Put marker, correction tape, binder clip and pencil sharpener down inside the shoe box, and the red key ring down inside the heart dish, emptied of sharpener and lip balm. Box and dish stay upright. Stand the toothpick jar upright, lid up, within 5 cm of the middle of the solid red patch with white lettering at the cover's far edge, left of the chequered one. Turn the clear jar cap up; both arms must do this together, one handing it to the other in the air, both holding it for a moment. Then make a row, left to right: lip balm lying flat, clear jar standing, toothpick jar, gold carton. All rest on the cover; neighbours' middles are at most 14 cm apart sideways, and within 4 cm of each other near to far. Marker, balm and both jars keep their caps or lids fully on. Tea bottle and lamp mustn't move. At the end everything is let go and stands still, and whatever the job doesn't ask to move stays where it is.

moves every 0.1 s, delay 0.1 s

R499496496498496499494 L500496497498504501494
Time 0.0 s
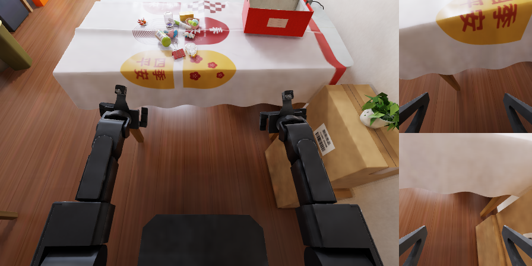C561 R569633347508557582599485501099e576605230 L434629349492553584598518499099e427604231

R499492491496491498494 L500491495496509503494
R501481487496485497489 L496480492494515507489
R503479480494480496489 L495473488492520509489
R502477478493478495489 L495469489493522510489
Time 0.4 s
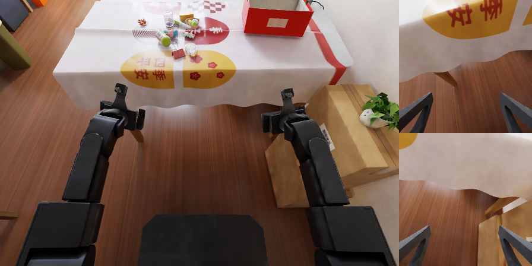C561 R566630343495564577597486519087e582603230 L436627345503562578596519481086e420602231

R501476479493478494489 L497469490493522509489
R499476480493477495489 L497469493493522509489
R499476481493477495489 L497465496494523510489
R501475483493478494492 L496468495493522510489
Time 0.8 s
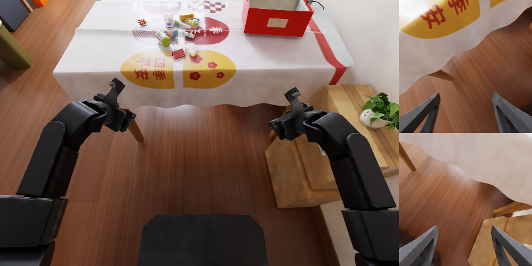C561 R564623332474574561585487552068e598596229 L436619339521574564583521448068e404593234

R499472486494477495500 L496470494493522510489
R497474485495477495500 L497473493492522510489
R497477482494478494500 L494475493492522510493
R493478479494477494500 L492477493491521510500
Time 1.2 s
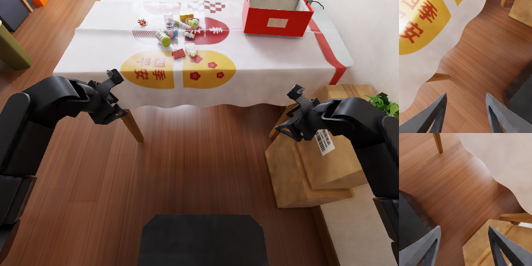C561 R562614324460582541562492578062e611587235 L437609334532584544558519421051e392581243

R491478479496476493500 L489481492490520511500
R488479478497476492500 L490480492490520510500e473449531
R485481476497476492500e525462527 L490480492490520510500e475444532
R480481474498476493500e523460530 L484480491491520512500
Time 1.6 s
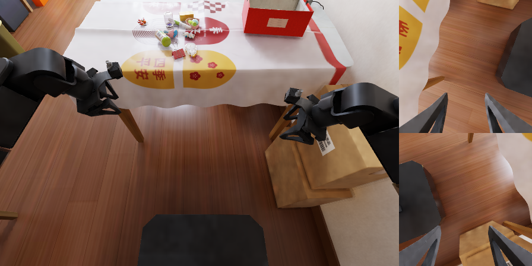C561 R556607314456588519531495595062e619577243 L438600328535592520528510405049e383566255

R484482472498475490500 L489481492491519510500
R477483470499475491500 L492487494493514508500e492458523
R472484470500475492500 L491490498496509507500e492460517
R468484469500475493500e497476538 L486494498497504506500
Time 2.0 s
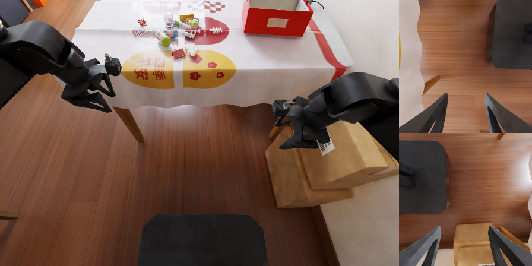C561 R549601303465594502498497600062e623566255 L438593324529596501502501400049e379551265

R464485470502474494500e493473544 L490498501499500504500
R468485468502474493500 L493501500
R468487468501476493500 L494499501e495481502
R471490473501480496500e481474543 L494499501e494477502
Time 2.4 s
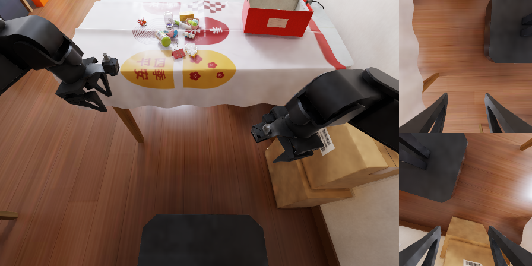C561 R537596291477597493465499594062e620557270 L437593324527596499500499400049e378545267

R480491481501485497500 L489496501501500503500
R493497490500493497500 L496498500
R493499493499496500500e495495508
R498499496e499495504
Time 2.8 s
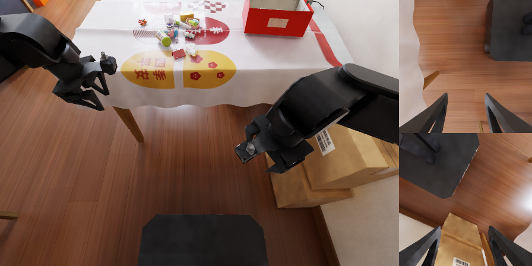C561 R530593285482598490451500587062e615551281 L435592324525597499500499400049e377541268

R500498499
hold
hold
L500498501
